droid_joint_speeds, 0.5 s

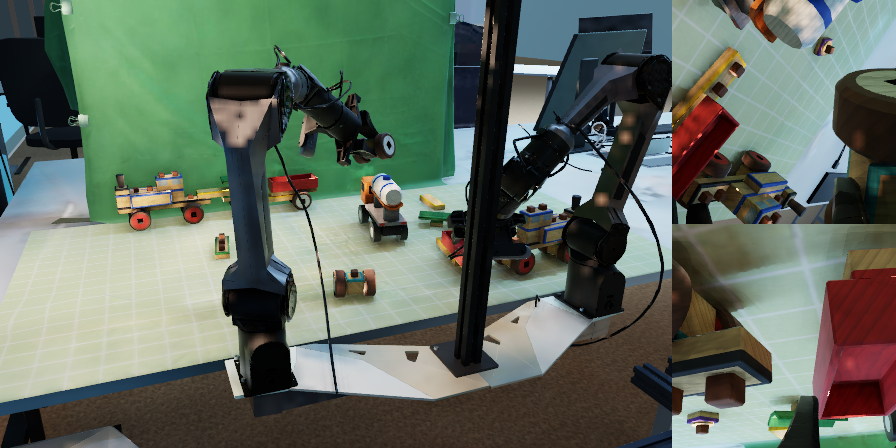R joints 88 75 -27 -51 64 -49, 155 -156 89, 68 -11 -73, 20 98 4, 69. L joints -28 83 -70 -48 44 -48, 298 8 254, 31 -76 -57, 54 -36 76, 31. Camera -689 424 499, 88 -31 -36, -33 -94 0

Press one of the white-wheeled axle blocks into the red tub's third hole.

[0.00, 0.02, 0.01, -0.02, -0.01, 0.02, 0.32, 0.00, 0.00, 0.00, 0.00, 0.00, 0.00, 0.81]
